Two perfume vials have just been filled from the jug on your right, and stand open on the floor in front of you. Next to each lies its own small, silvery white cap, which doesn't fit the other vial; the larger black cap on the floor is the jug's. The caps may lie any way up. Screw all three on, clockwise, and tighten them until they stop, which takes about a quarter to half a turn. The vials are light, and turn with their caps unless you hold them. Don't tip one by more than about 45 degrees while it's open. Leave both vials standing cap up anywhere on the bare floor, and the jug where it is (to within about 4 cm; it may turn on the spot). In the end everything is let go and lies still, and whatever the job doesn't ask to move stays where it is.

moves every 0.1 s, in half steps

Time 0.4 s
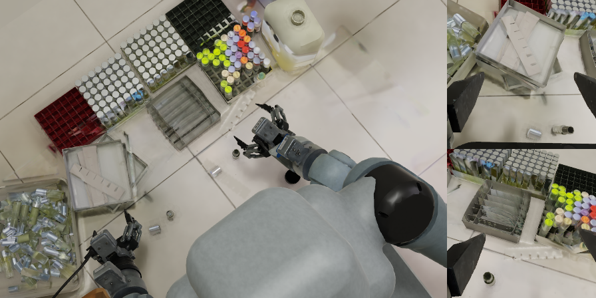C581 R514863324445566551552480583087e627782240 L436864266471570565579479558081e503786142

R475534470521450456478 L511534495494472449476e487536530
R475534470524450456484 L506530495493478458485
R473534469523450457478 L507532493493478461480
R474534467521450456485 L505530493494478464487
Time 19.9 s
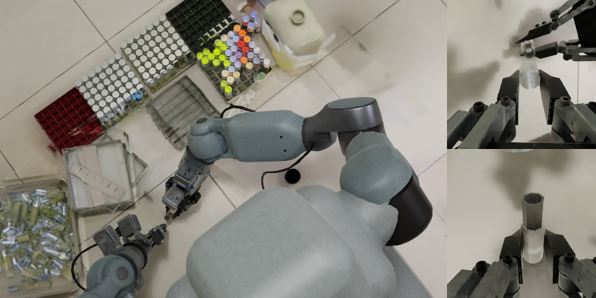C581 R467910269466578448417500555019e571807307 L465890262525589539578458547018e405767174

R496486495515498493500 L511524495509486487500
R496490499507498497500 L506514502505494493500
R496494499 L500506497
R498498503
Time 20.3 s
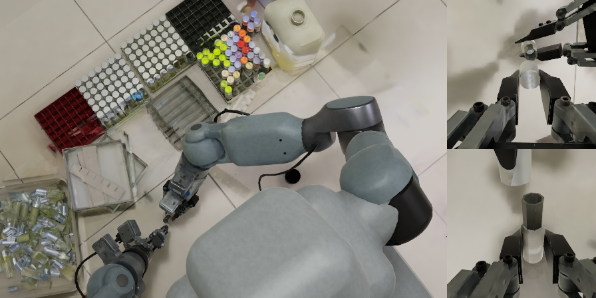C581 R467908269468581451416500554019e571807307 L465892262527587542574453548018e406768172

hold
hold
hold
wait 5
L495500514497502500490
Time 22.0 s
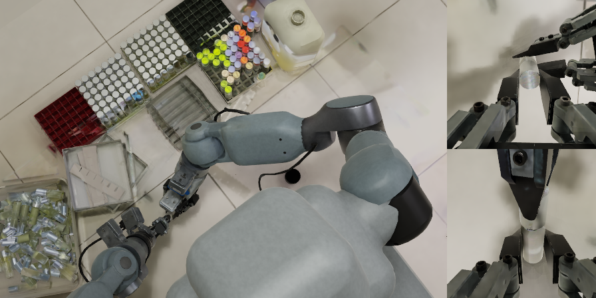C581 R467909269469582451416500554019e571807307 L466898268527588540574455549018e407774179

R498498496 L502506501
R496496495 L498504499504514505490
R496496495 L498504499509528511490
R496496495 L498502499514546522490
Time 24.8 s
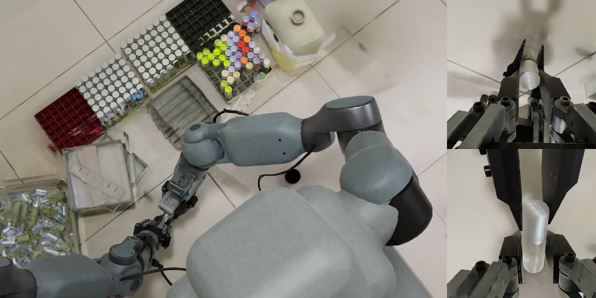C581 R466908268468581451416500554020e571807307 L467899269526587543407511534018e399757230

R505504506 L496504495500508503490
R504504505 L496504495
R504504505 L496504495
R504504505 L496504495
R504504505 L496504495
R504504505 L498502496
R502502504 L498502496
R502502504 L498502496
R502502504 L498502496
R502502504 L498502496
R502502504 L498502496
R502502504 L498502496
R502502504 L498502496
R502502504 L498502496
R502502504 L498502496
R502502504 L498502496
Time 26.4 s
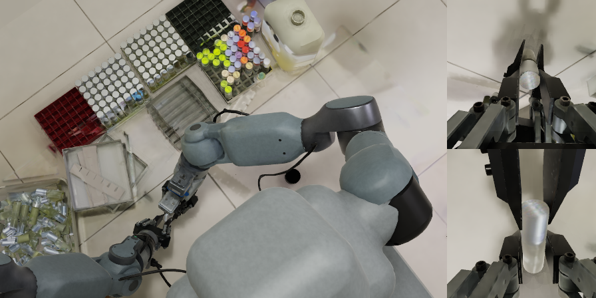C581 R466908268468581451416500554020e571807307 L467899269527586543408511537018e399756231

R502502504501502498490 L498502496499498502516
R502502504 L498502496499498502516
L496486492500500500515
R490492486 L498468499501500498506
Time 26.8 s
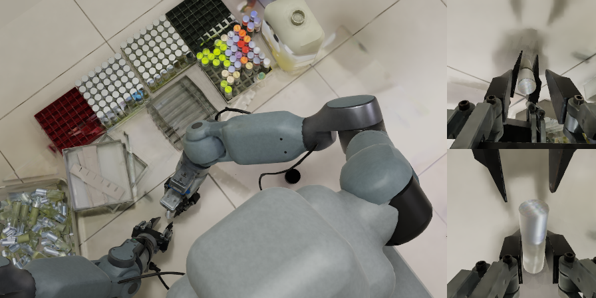C581 R467909270469582452417500555019e571807307 L465898266526587541407510536034e398755230

R489492470485494511490 L495462494501500498506
R490492459471492517490 L496458492503500500505
R499506463467492516490 L491468491497486493500
R500508461466492518490 L492476497493474485500
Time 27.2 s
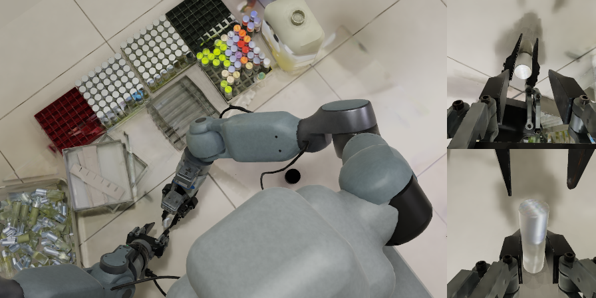C581 R465906262462565434413499549019e567808305 L463892263526588541405515529039e395750224

R501510464467494516490 L489476502493464483500
R500510468468494514490 L488474504492458480500
R499510477473494510490 L490476503490458479500
R499512487479496510490 L490476508490458479500
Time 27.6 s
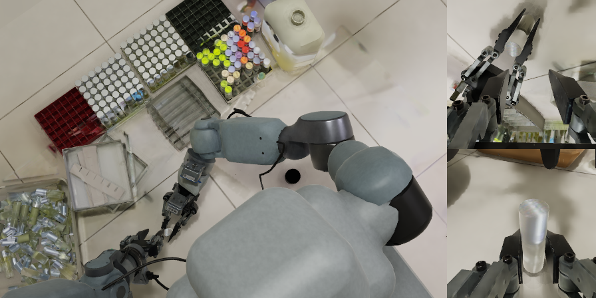C581 R464906254460544419410499544019e556810300 L460889260526587541405530497039e393747213

R502518497489500505490 L493476510490456479500e494494439
R503526502 L493480510490456479500e498498440
R500514503500502497518 L500482510489458478500
R499504502501500498518 L502484511489458478500
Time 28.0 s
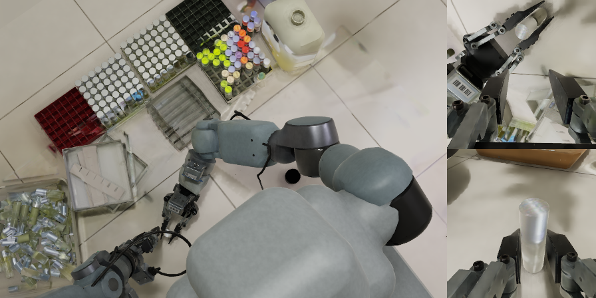C581 R464909254459541418410499544027e551810298 L458886260526587541417542464039e392747203

R515490528501500498517 L506482516490460476500
R523474550500500500508 L509484516488462472500
R530466562511492505500 L513486526487464469500
R528460561524484512500e567472564 L513492531487466469500
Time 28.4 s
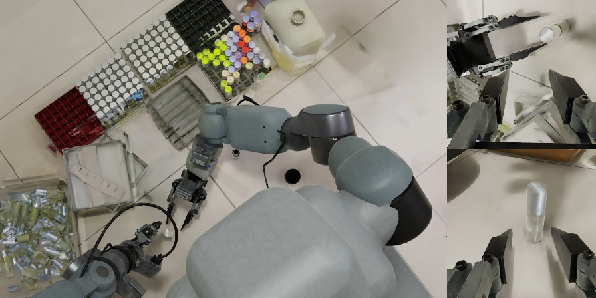C581 R470905265462546420409496541040e560808305 L461884263534585540442553438039e393747198

R529450559533476519500e576462573 L518498537489466470500
R539446556542468520500 L521502539489466470500e507528497
R541438560549464524500 L531504543487466469500e509534504
R540430565553460529500 L532504549487466469500
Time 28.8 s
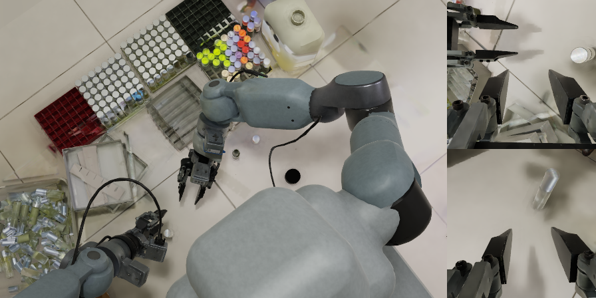C581 R480896280471567431405473514040e576798319 L467884269543580542475555420039e394753198

R548434568555458529500 L536504550489468468500
R555438568557456527500 L534506548487466469500
R552454551543446523500 L533508547486466468500
R545468534529436518500 L537506545487466466500
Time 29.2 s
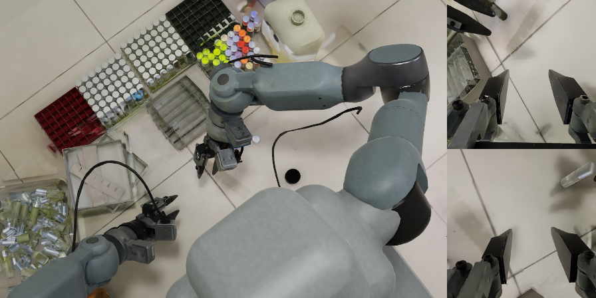C581 R492887294480584450415460467040e588786328 L475885278551573546510548413039e396760201

R535486530524444512500 L532510545487466469500
R535494530521454508500e481440555 L536512542487466469500
R538496526520452509500e464404582 L535512544487466469500e523550502
R548498536524448507500 L536514540486466468500e526552498
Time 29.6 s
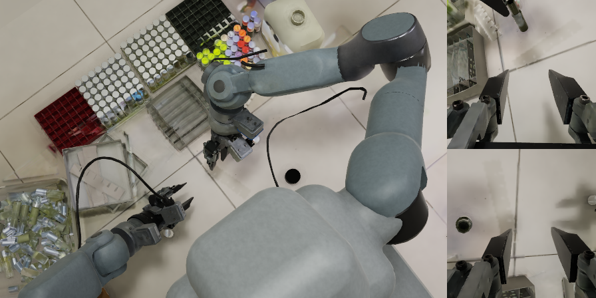C581 R498886300488590457434461436040e585775338 L481887285554566551539534414039e399768203

R559500541529438508500 L542518544490474466500
R563498539529430511500e466404552 L550522550494482467500
R567496544532428510500 L547530552495488469500
R569498541532428510500 L546534547496492471500
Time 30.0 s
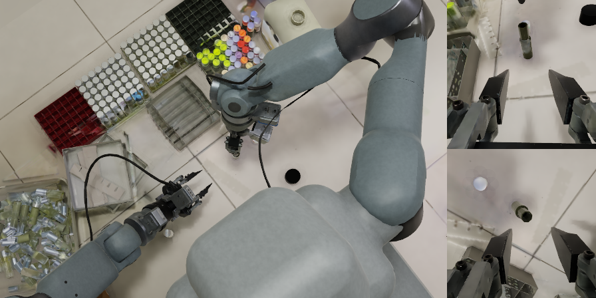C581 R512887313498598480483480403040e580757348 L493892295564553556559514420039e407781208

R561506528528430509500e493448517 L536534542498494474500
R552514524528432509500e480452518 L532534535498496479500e551556518
R545532519519440504500 L524530529499496484500e546548510
R544548511510448497500 L520522527500494486500
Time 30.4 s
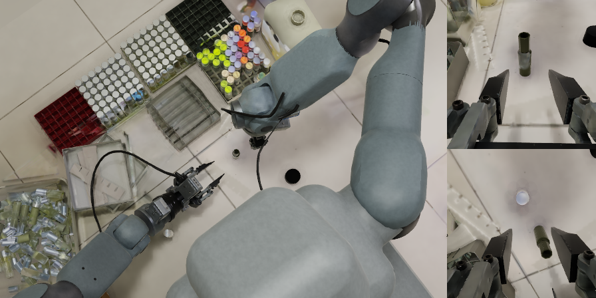C581 R522891319498600497531497405040e576750351 L500897300569543558563503422039e416791213

R527546514507464497500e432490511 L515516520500496490500
R516536511505478496500e431490508 L510512517500498493500
R509518509504488498500 L504504512
R507506505 L501500508
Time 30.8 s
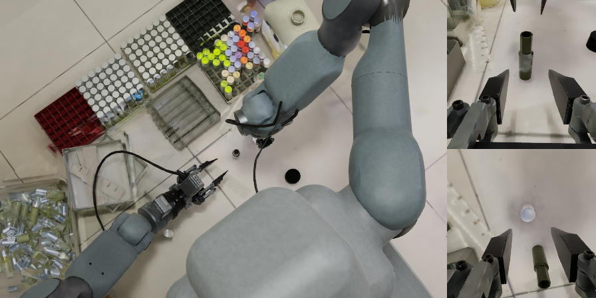C581 R524897320500600499544500410040e566749352 L502900302570540558564500423039e420795214

L503496507
L503496507
L503496507
L503496507
L504496505
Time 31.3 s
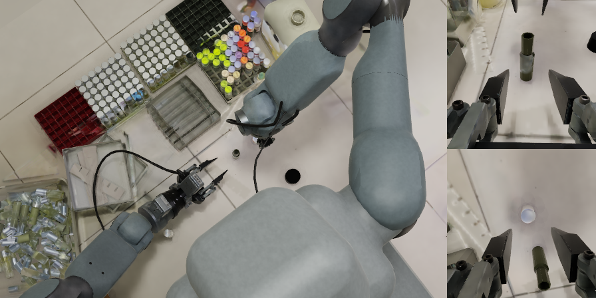C581 R525897320500600499544500410040e566749352 L502900303570540559564500423039e421795215

hold
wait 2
R499522502 L515514513
R498544503 L530528523
R503552502 L533532526
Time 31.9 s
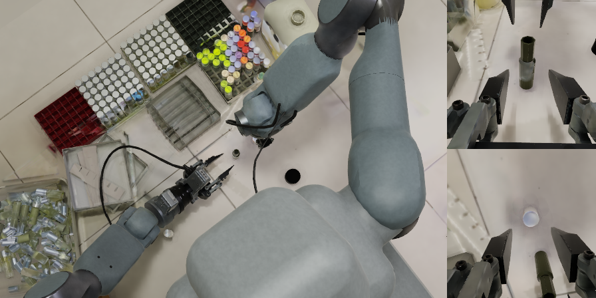C581 R524903321499600500544500410040e564752351 L507902306571539559564500423039e425798218

R503548502e457524495 L524532522
R502542501501500498495e456518493 L521528522e539526508
R505536503501498498495 L523524523e540526506
R504528501 L518520520497498500495
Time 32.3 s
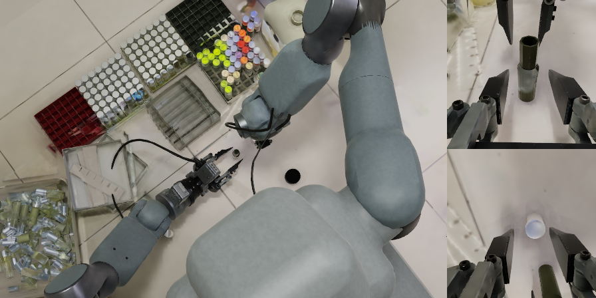C581 R524910322499600500545500411036e558756350 L513907311571540558564500423039e433803221

R506522499 L514516515499498502495
R502512497 L505510506
R502506497e486500500 L500506500
R501504496e486498500 L496502499
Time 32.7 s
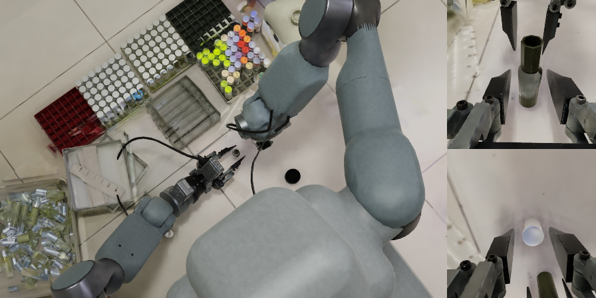C581 R525912321499600499545500411036e556757350 L514909313570540559564500423035e435804222

hold
hold
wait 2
R500500500500502500495 L500500500500500500495
R500500500500500500495 L500500500500500500495
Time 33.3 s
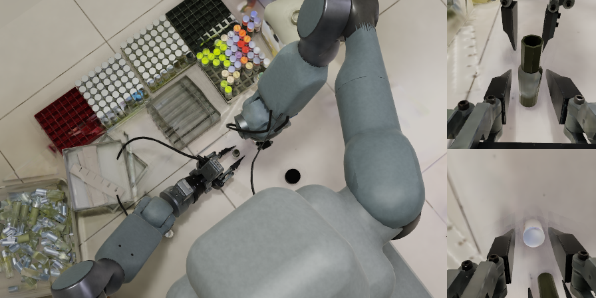C581 R525913321500600500544500410033e556757350 L514909313570540559564500423033e435804222

R498500499500500500490 L500500500500500500490
R498500499500500500490 L500500500500500500490
R500500500500500500490e486494500 L500500500500500500490
R500500500500500500490e483494500 L500502500500500500490
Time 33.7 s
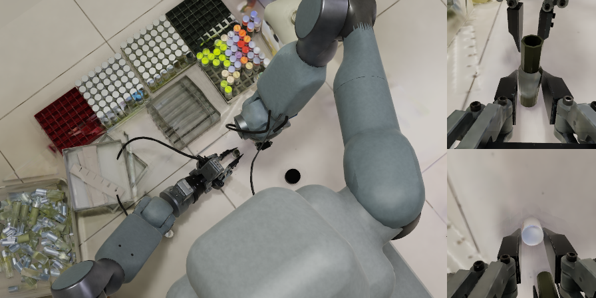C581 R524913321500600499544500410020e555757350 L514909313570540559564500423020e435804222

R500500503500500500490 L500502500500500500490e507506490
R502502501500500500491 L500502500500500500491e506508487
R501470498499506502495 L498500499490500510492
R500438500495512504495 L497498498482500522495
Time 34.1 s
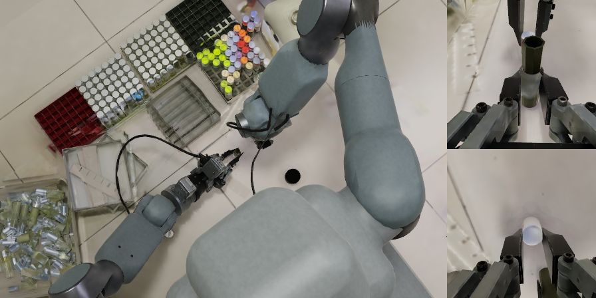C581 R525909322499600499542500409018e557753351 L514909313568546557565500424016e433803221

R497400498493520507495 L497492498480502525495
R492376494491524509505 L501488496480502525505
R477406484482540512500e570430508 L504486498480502525500
R462444478472556515500e570468498 L506482499481504523500
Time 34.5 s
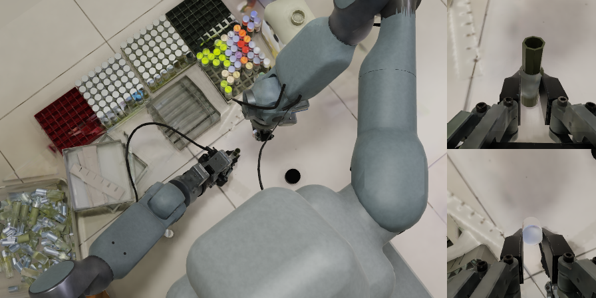C581 R523890320491599490517491402018e571740353 L512909311556568547564500423016e426798222

R461474485470562515500 L507480505487502515500
R458486490470566515500 L506480509493502510500e500500503
R467496491474556513500 L507488507497502505500e505504496
R471500492478546511500 L509490509
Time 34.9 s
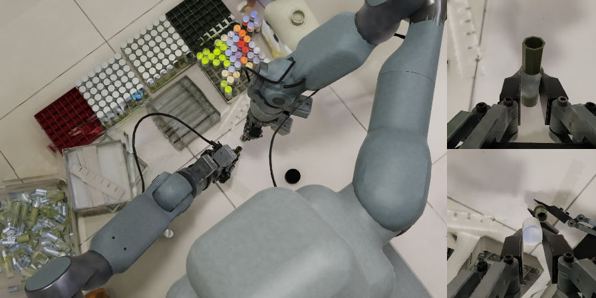C581 R515886318473594477477471407018e584742351 L512907311551575542564500423016e425797224

R481508492484532506500 L505496503
R486514492489520502500 L505496503
R492510494494510501500 L504496505
R497504498 L504496505
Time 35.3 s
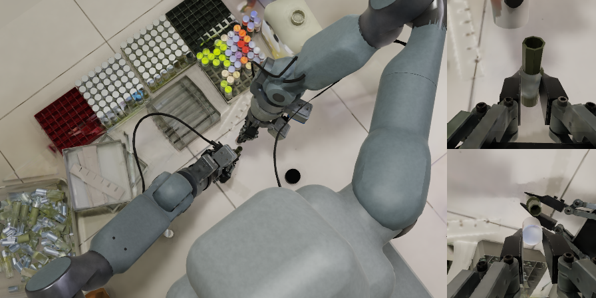C581 R513888317469591474466464413018e586745350 L512907311552574542564500423016e425797224

L502496504
hold
hold
hold
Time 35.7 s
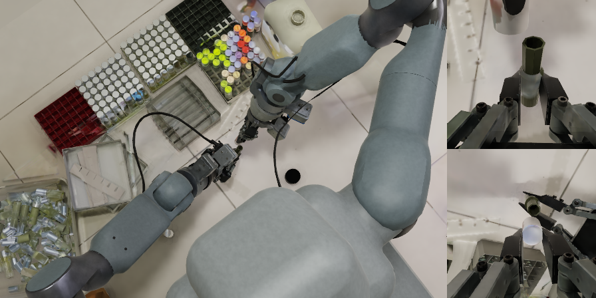C581 R512888317468591475466464413018e586745350 L513907312552574543564500423016e426797224

hold
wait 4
R507506490501500498490
R514514480505500496490
R509518477
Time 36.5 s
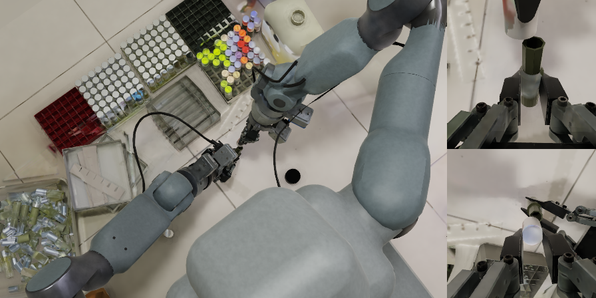C581 R514890315470592477465467412019e585746350 L513907312552574543564500423016e426797224

R499518480
R493524493
R490530493
R491528496
